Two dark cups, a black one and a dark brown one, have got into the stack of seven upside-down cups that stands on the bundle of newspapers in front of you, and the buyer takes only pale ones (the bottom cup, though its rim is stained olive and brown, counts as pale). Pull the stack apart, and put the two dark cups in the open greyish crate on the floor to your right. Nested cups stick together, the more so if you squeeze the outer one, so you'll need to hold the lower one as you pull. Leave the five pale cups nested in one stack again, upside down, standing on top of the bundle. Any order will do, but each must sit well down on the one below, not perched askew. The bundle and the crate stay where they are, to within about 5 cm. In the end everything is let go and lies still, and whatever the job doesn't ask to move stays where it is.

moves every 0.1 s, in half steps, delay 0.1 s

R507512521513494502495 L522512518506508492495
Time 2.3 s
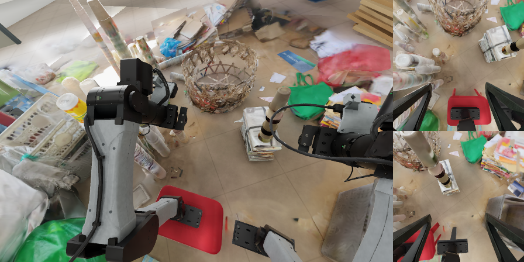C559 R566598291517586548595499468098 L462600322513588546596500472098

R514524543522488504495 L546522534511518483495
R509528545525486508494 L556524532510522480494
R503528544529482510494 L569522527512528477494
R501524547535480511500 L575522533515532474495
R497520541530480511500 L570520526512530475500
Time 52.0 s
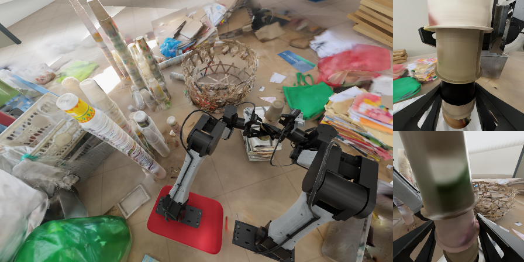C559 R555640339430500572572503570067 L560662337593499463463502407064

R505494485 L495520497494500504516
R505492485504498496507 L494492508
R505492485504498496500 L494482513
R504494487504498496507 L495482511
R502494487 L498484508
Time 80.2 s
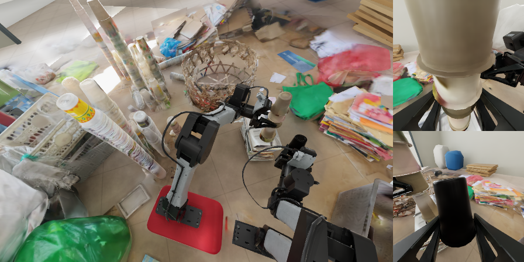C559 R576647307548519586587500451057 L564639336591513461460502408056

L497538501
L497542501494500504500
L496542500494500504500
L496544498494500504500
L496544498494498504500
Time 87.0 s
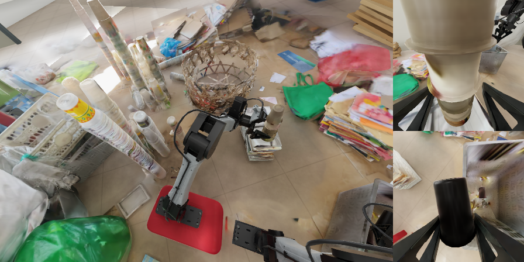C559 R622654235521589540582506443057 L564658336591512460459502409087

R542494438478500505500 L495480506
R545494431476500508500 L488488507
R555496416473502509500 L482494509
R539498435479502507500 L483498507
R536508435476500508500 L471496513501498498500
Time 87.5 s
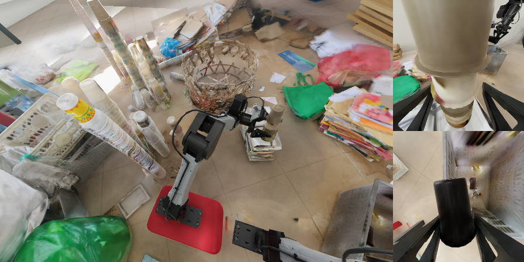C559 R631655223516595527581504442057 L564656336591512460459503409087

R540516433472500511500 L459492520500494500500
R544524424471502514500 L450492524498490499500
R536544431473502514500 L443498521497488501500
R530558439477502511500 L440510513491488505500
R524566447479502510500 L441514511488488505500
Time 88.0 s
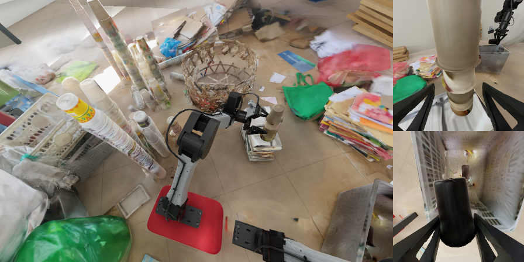C559 R638661213507599514581503441057 L558652339593511465464507407087

R520542459487502505500 L456514507489490504500
R515546470487500503500 L454512504491488505500
R517554475488500501500 L447510498488486505500
R512574479488500505500 L438506503488484505500
R497564487492500512500 L452508507488486505500
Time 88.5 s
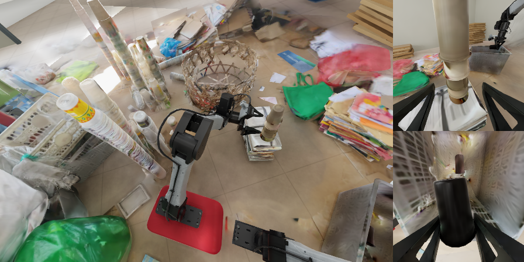C559 R643673207505600506581499441057 L550650340595511470470505405087

R491570491492500512500 L457512506488488505500
R495574491491500509500 L460514500490488506500
R494590490491502509500 L453514501491486505500
R487572496494502513500 L461512503492488503500
R485572499496502512500 L465516503489488504500
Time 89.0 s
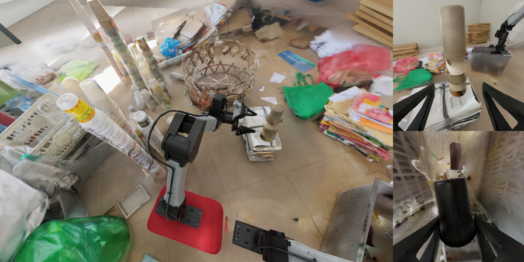C559 R644688205502600501581499441057 L544648340597511477476504403087

R491574500497502505500 L469520500488490505500
R490588502 L467518499488490507500
R480570504500502509500 L470516503490492506500
R482572505500502509500 L472518502491492505500
R492574503 L475522501492492503500
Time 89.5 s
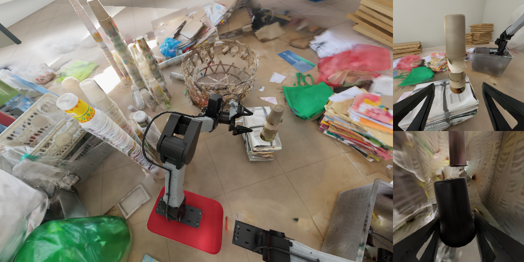C559 R643702204501600500581500441057 L540646340597512480479502402087

R490590502 L473524500492492503500
R482572505498502508500 L478522500491492505500
R482568505498502508500 L477520502491492505500
R490568502 L478518500491494505500
R490568502 L478520500491494505500
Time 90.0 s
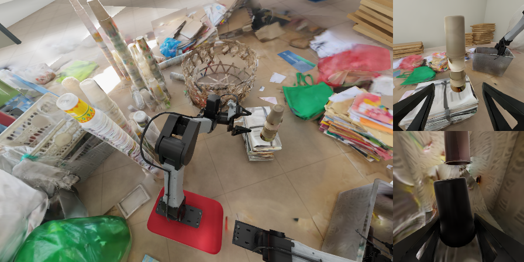C559 R643716204501600500581499441057 L539646340598512482481503402087

R489562504499502506500 L479522501491494505500
R499540502 L482524500492494503500
R507526499 L482526500491496505500
R514514498496502498521 L483526498489496504500
R513508497496502498521 L484524501491496505500
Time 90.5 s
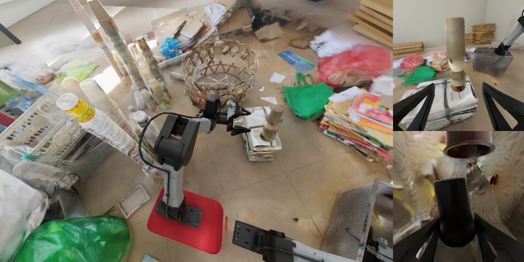C559 R640726205498600501581502441062 L538646340598512482482502402087

R512502499496502498510 L488520501495496502500
R509500500 L494514499
R509476500 L496512498
R507454499 L498508499
R510424498 L499506502
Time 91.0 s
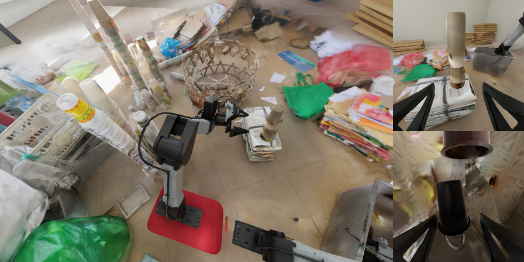C559 R640726205497600501581503441077 L536648340598513484484499401087

R517396497 L500506500
R527378495495500491500 L500506500
R525376495495500491500 L500506500
R517382497496502494500 L500506500
R512388499 L500506500
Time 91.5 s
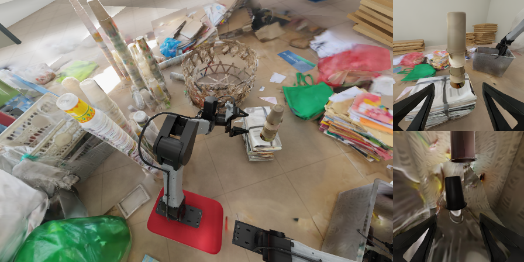C559 R641711205496600501580503441077 L536648340598513484484499401087

R516388499496500494500 L500506500
R521382497495502491500 L500506500
R529378496495502488500 L500506500
R532372494495502487500 L500506500
R531372495495500487500 L500506500
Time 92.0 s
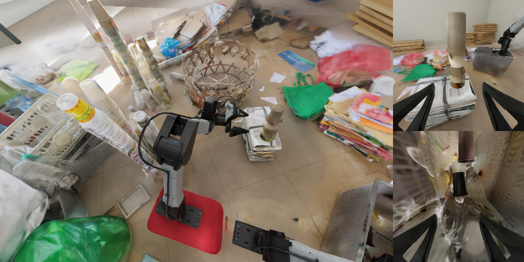C559 R639694205493600502580506441077 L536648340598513484484499401087

R529374496495500487500
R527376495495500487500
R524384496495500487500
R524396496495500487500
R521408497495500488500
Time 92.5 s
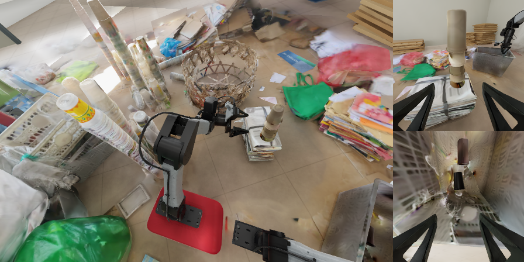C559 R640676205494600501580506441077 L536649340598513484484499401087

R517418497496500489500
R516424499496500489500
R514436498496500489500
R516438499495500487500
R512440499496500489500
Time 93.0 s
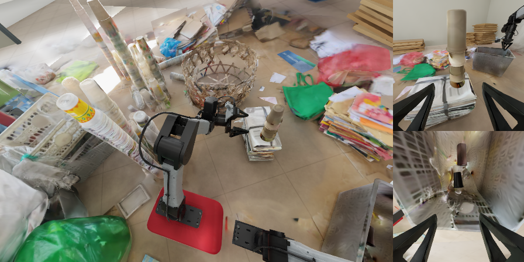C559 R641669205494600501580505441077 L536649340598513484484499401087

R512438499496500489500
R514442498496500489500
R513442500496500489500
R512442499496500489500
R512444499496500489500
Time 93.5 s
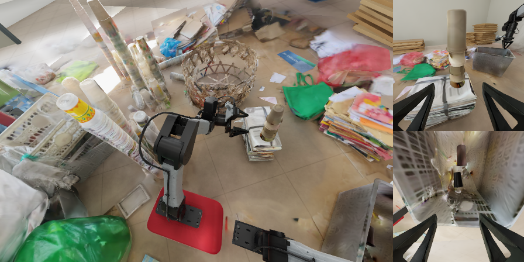C559 R641666205494600501580505441077 L536649340598513484484499401087

R512446499496500489500
R512450499496500489500
R509454500496500489500
R509456500496500489500
R509456500495500491500
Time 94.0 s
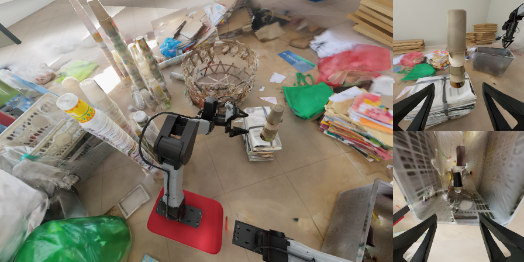C559 R642664204495600501580505441077 L536649340598513484484499401087

R506462501497500492500
R506476501496502494500
R501492498
hold
hold
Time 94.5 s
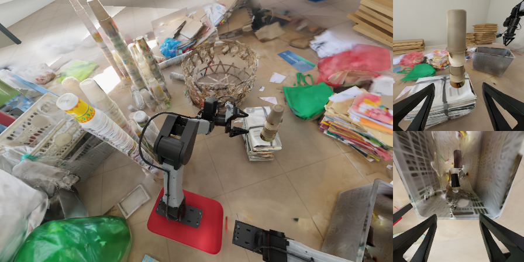C559 R643658205500600499580500441077 L536649340598513484484499401087

hold
hold
hold
hold
hold
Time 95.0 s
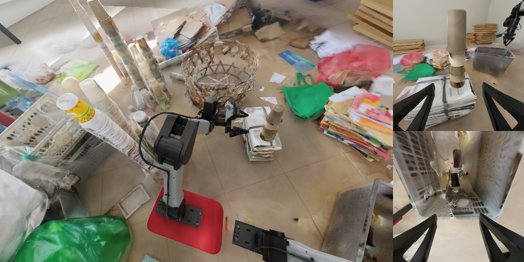C559 R643658204499600499580500440077 L536649340598513484484499401087

hold
hold
hold
hold
hold
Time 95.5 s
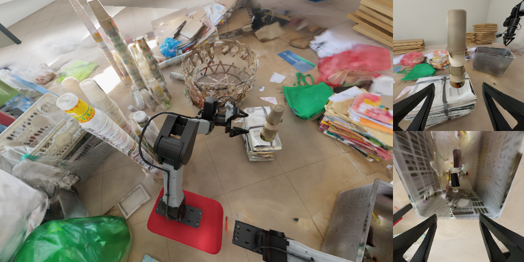C559 R643658204499600499580500440077 L536649340598513484484499401087

hold
hold
hold
hold
hold
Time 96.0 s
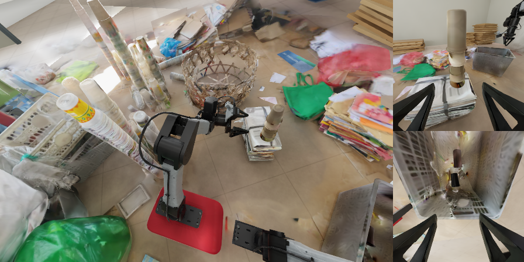C559 R643658204499600499580500440077 L536649340598513484484499401087

done
